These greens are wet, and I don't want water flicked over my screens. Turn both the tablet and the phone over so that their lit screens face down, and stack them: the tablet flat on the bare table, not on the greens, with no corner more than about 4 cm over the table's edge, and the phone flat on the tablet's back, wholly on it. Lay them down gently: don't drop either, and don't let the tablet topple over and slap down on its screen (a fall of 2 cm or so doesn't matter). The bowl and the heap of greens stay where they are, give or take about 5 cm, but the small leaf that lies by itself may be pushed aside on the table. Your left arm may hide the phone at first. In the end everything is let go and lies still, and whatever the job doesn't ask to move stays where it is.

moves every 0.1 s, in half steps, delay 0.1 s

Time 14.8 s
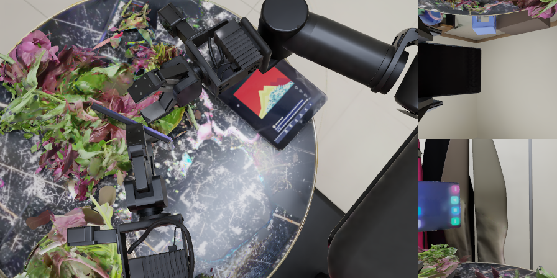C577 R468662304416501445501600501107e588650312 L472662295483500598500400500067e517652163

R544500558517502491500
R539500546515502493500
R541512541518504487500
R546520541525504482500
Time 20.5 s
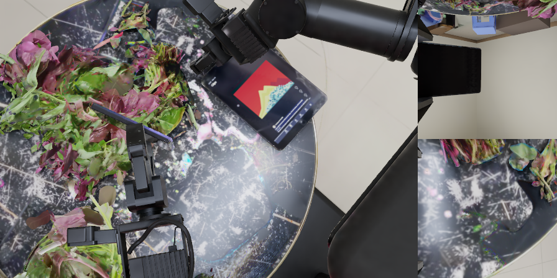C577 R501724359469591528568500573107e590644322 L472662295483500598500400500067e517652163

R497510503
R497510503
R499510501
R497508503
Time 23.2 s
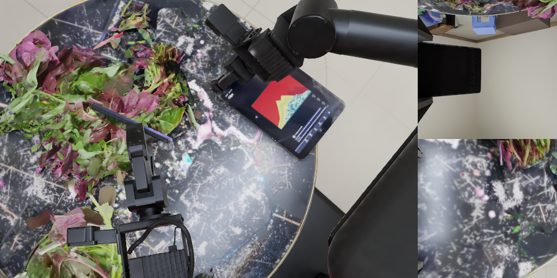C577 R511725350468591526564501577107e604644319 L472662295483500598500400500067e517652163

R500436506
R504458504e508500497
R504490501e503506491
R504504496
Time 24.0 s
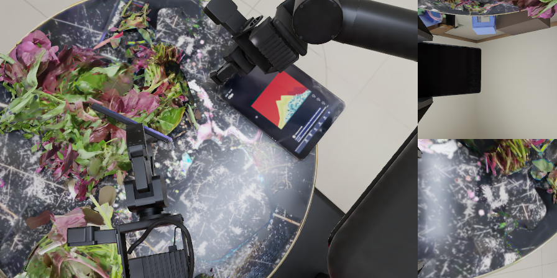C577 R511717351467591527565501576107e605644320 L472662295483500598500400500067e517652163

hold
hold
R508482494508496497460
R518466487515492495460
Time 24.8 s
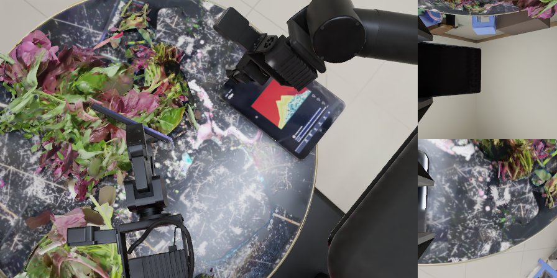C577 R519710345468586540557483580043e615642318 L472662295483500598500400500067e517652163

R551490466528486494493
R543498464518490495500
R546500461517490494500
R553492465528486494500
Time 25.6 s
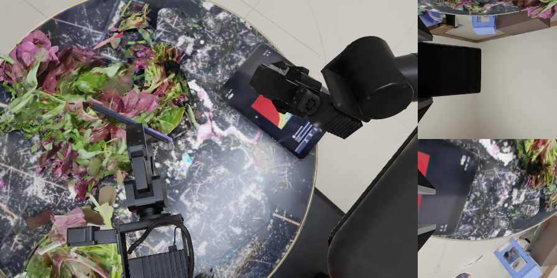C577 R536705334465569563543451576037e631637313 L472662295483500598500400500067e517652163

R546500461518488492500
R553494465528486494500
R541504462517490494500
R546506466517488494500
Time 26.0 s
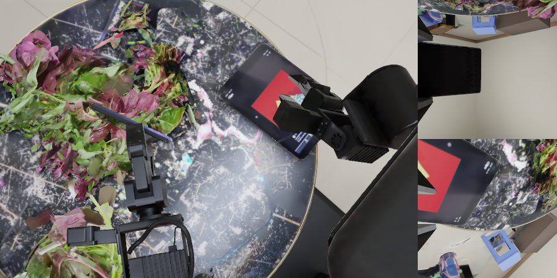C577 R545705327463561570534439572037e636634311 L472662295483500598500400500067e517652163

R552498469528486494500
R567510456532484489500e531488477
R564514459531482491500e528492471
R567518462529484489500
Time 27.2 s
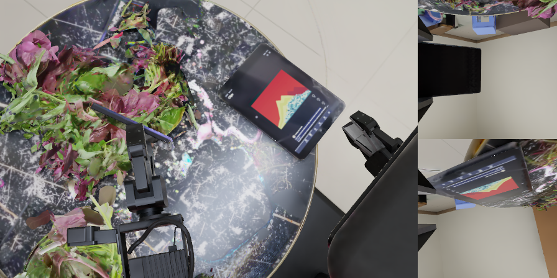C577 R578711311441513580505402519037e645633296 L472662295483500598500400500067e517652163

R510524496514494497500e502514449
R511532497514496497500
R510534498514494494500
R499524501513494498500
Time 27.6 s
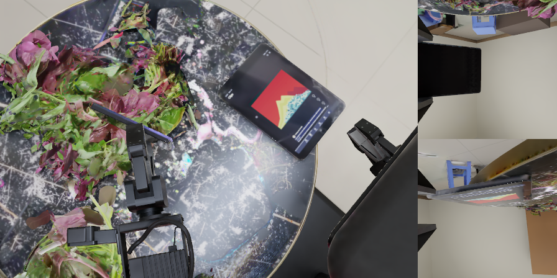C577 R580716311438506578501400509037e644636289 L472662295483500598500400500067e517652163

R496514502508496500500e495510468
R496512502e498508465
R506514500504500498500
R503516500506498497500
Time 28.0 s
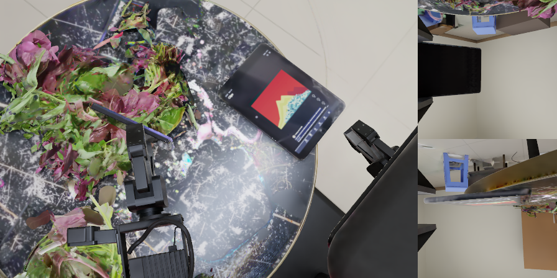C577 R579719311436503577501400504037e642639284 L472662295483500598500400500067e517652163

R499514501506498500500
R496512502506498500500e489510473
R496512502e492508470
R504508501
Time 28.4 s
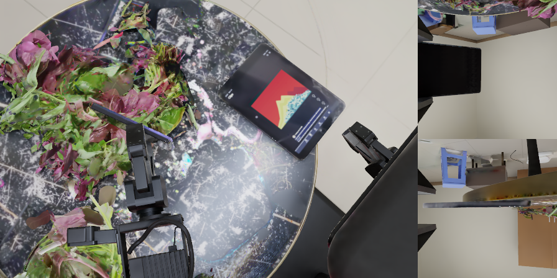C577 R579722311435500576500400501037e641640282 L472662295483500598500400500067e517652163

hold
hold
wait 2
R481502515500498500500
R463502531
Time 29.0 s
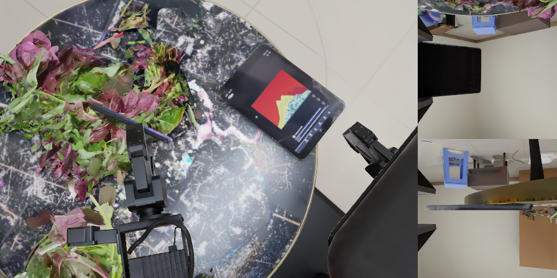C577 R579723311435502576499400502037e640641281 L472662295483500598500400500067e517652163

R468496528
R471496525
R471498525e493506496
R467496529e491506495
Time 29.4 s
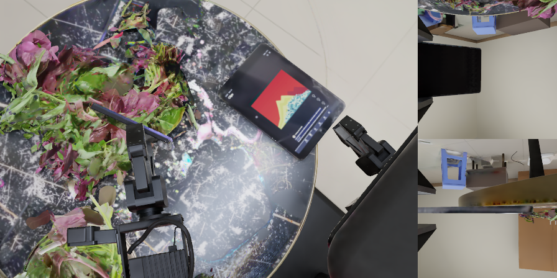C577 R572722317434501575499400501037e639642282 L472662295483500598500400500067e517652163

R483498517
R489500512
R485500513501498501500
R482498516
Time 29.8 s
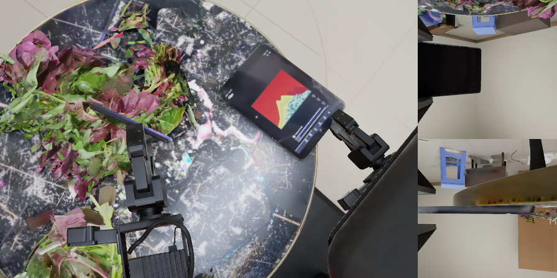C577 R569722319434501575500400501037e638643282 L472662295483500598500400500067e517652163

R485498513
R486498512
R486498512
R486498512
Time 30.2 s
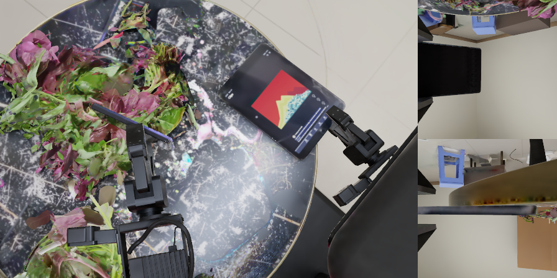C577 R567723321434501575500400501037e636643282 L472662295483500598500400500067e517652163

R488498510e498502493
R492498506e500500492
hold
hold
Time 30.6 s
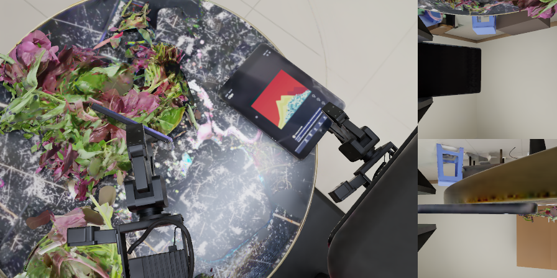C577 R565722322434500575500400500037e636644282 L472662295483500598500400500067e517652163

hold
hold
R500500500500500500463
R499500501500500500463
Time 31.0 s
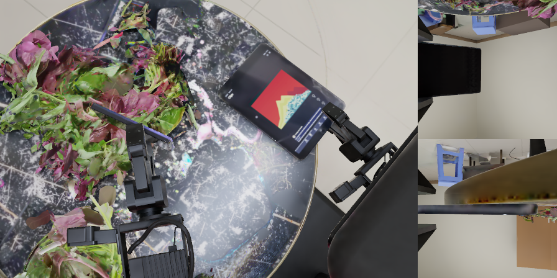C577 R565722322434500575500400500026e636644282 L472662295483500598500400500067e517652163

R499500501500500500474
R499498501500500500492
R499498501500500500492
R499498501500500500491
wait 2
R499484501496500496491
R499468501493500493491
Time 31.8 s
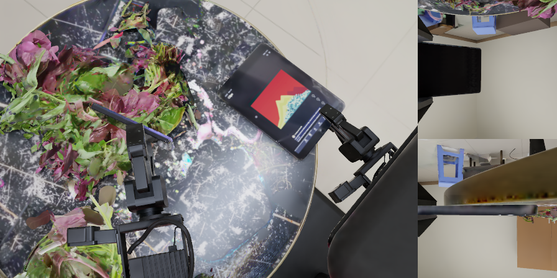C577 R565721323434502575499400502009e638642283 L472662295483500598500400500067e517652163

R501452496484498493491
R504446490480496495491
R502442474477490495491
R500442462476486496491
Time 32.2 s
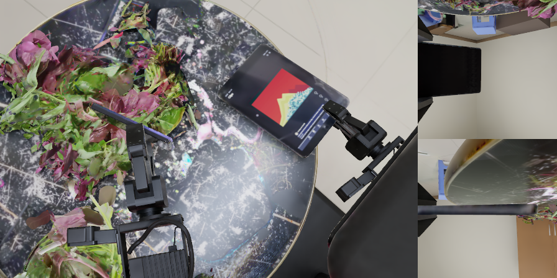C577 R565713321433516572492401515009e647633287 L472662295483500598500400500067e517652163

R499452446475484503491
R500464439473482511491
R503480433474482516491
R503490433474482519491
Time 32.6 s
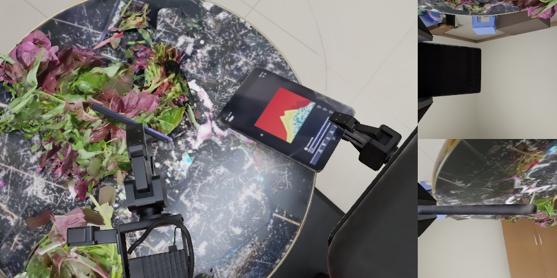C577 R565706309424525560495406533009e654624293 L472662295483500598500400500067e517652163

R501498441474484519491
R502502449475488518491
R498502465475494518491
R495502479475498518491
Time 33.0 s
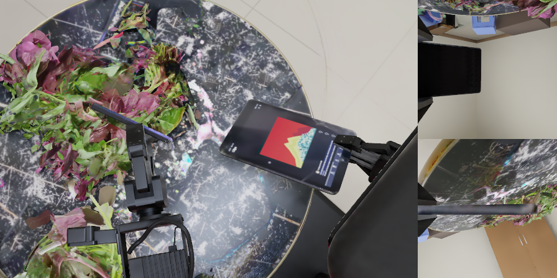C577 R566707298416526548503414552009e655621296 L472662295483500598500400500067e517652163

R496500493468506522491
R497498500460510525491
R496496504453514529491
R497498503447514532491
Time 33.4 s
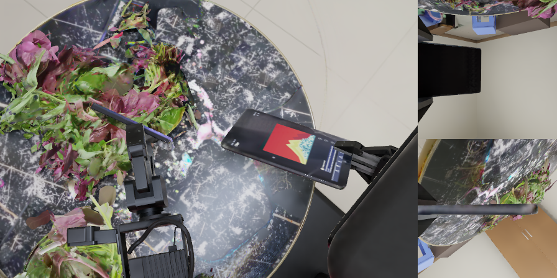C577 R566707297415525546520435573009e653623297 L472662295483500598500400500067e517652163

R497500503441516533491
R496500502437518534491
R496502499434518537491
R498502496434518537491
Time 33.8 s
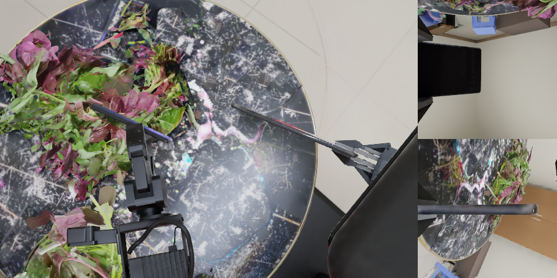C577 R565707298415525547543481588009e650628295 L472662295483500598500400500067e517652163

R498502496434518537491
R497502494432518537491
R494502492434518537491
R494500489436516538491e486518489
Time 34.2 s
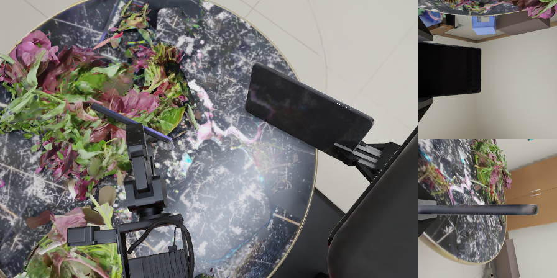C577 R566707299416525548554536576009e646633292 L472662295483500598500400500067e517652163

R493498487439514535491e494506494
R495494487440516534491
R494492489446514531491
R493492493453512529491
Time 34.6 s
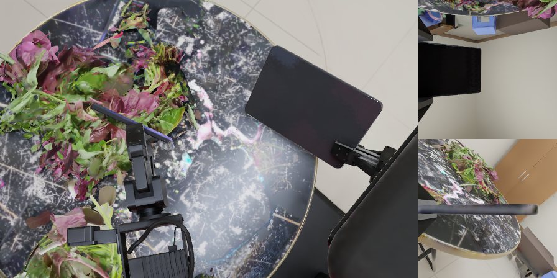C577 R566708298416526547549574547009e646634291 L472662295483500598500400500067e517652163

R488488489461506524491e520480500
R485484483468502519491e521478498
R478484474472496518491
R467486463472492518491
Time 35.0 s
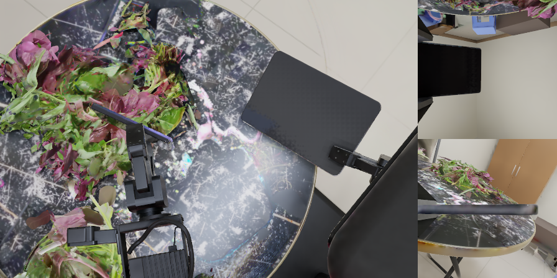C577 R563708293413526542538589523009e648631293 L472662295483500598500400500067e517652163

R455486454471488516491
R448488450472484515491
R445490450474482516491
R449494457478486515491
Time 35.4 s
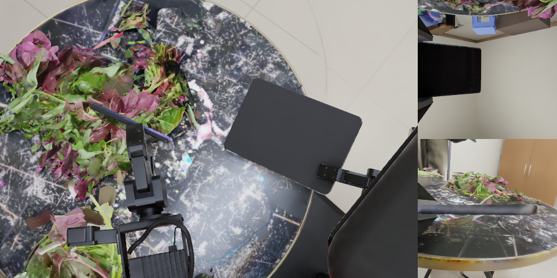C577 R555707282407526527529596506009e647631295 L472662295483500598500400500067e517652163

R464496474485490510491
R470498480490492510491
R473500479493492510491e493512490
R473502479495492509491e493512487
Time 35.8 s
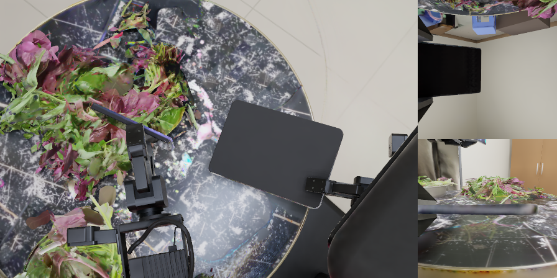C577 R549708277405524518524597498009e646633296 L472662295483500598500400500067e517652163

R480500489499494507491
R487504493497498506491
R487504496497498509491
R489504495495498509491
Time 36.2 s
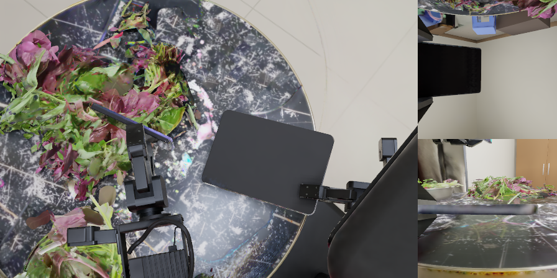C577 R547710275404522515521598496009e644635294 L472662295483500598500400500067e517652163

R490502499496500507491
R492504500
R493506502502500504491
R496508502502500504491
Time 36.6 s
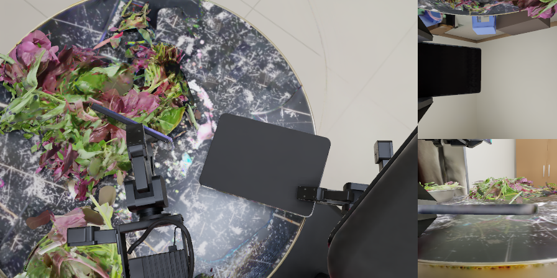C577 R546712274403519515518598494009e643636294 L472662295483500598500400500067e517652163

R497506503
R496502502
R496500502
hold
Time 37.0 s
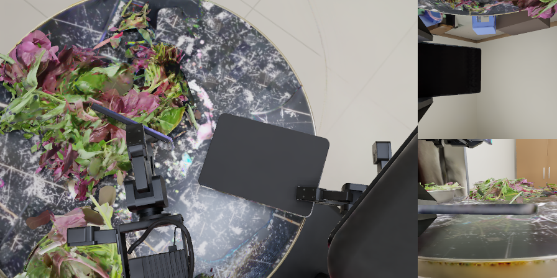C577 R546713274403518515517598494009e643637293 L472662295483500598500400500067e516651163

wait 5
R500504503500500486538 L507504498496504507490
R499508504498498473538 L515510495495510514490
R500506503498498468531 L528516491491516521490
R501506499496498466511 L536522488487520529490
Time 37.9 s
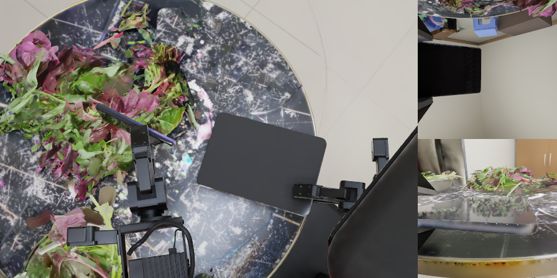C577 R545715276407534515533594494044e643635296 L475664294488503599509400504067e514650161

R501504496495498468500 L539522488487522531490
R503504497495498468500 L539524488487524529490
R504502498496500469500 L539522488487524529490
R506500497496500469500 L536520488487522531490
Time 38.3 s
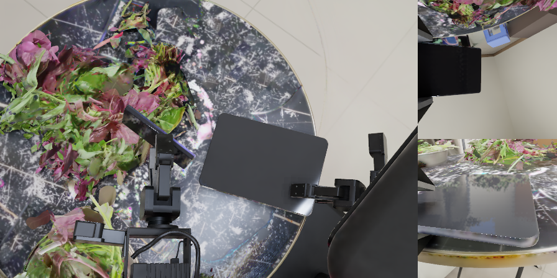C577 R546717275418556513556583491045e644633299 L483670292502512599531406511067e507648157

R508500494495500468500 L536520488487522531490
R510500496495500468500 L536520488488522530490
R514498494497498475500 L536520488488522530490
R518498492495498482500e508492497 L539520488487524529490
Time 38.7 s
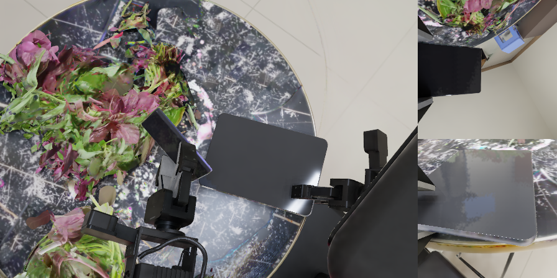C577 R549718274433574510573567489046e645632301 L490674289513523596553416513067e500645154

R525498491498500490500e515486493 L539520488485524530490
R532494489 L535520489487522531490
R542490485 L535520489488522530490
R548486482 L536520488488522530490
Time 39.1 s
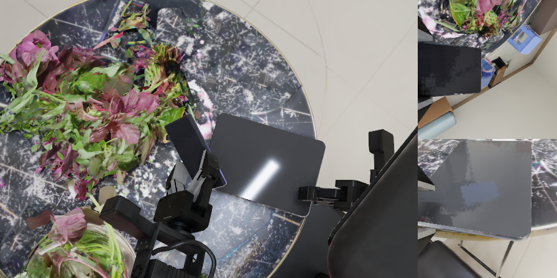C577 R553717273436576511575565489046e647630300 L498680286522537590571431511067e494643153

R536494485 L536520488488522530490
R518500490 L536520488488522530490
R506500497 L535520489488522530490
R504500498 L535518489488522530490
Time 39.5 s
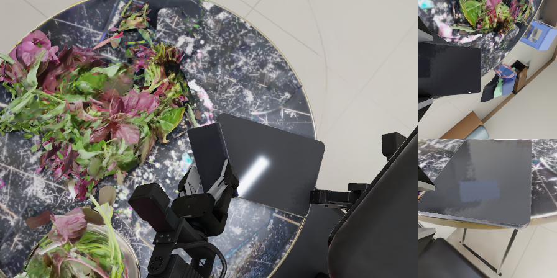C577 R557716272436576510575565488046e649627301 L505685283526551582586449505067e489642155

R504500498 L535518489488522530490
R506500497 L537518491488524530490
R506500497 L537518491488524530490
L535516492488522530490
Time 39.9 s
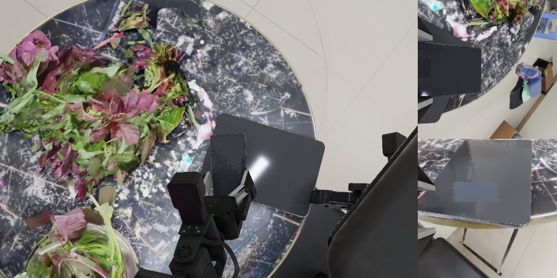C577 R558716271436577510576564488046e649627301 L512690279526565572595468494067e485643160

L537516493488522530490
L535514495491520527490
L523504499495514517490
L518504498495512514490
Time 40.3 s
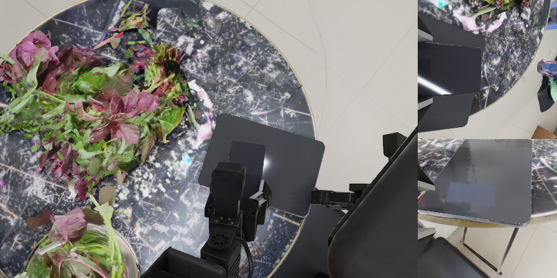C577 R558716271436577510576564488046e649627301 L519694277523575563597484483067e483645166

L514508500495510517490
L518506498496510516490
L516504501497510511490
L510502501499506507490
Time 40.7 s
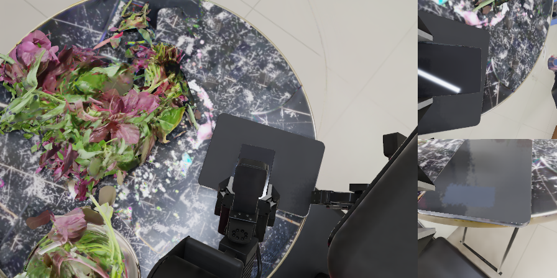C577 R558716271436577510576564488046e649627301 L522696276519579558597493477067e483647171

L507502501497506509490
L507506498496506510490
L510504501497506509490
L508504500499506507490
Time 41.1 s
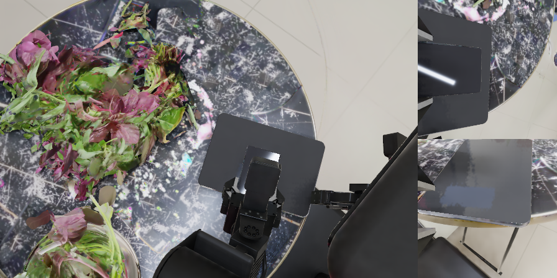C577 R558716271436577510576564488046e649627301 L523697275517582555596498473067e484648174

L504500501
hold
hold
hold
